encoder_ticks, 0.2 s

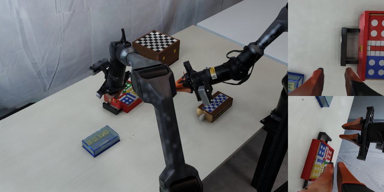R joints 44 94 -31 -1 -36 -87, 296 -8 151, 67 64 -38, 28 25 92, 0. L joints -14 127 -105 7 63 -32, 460 141 98, 22 5 -97, 13 -99 -2, 25. Camera -301 715 870, 56 -54 -63, -70 -72 0
2548,3119,1698,2035,1638,1056,0,1890,3498,859,2123,2761,1688,25

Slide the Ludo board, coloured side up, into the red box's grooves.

2548,3120,1698,2035,1638,1056,40,1901,3487,876,2123,2760,1694,60
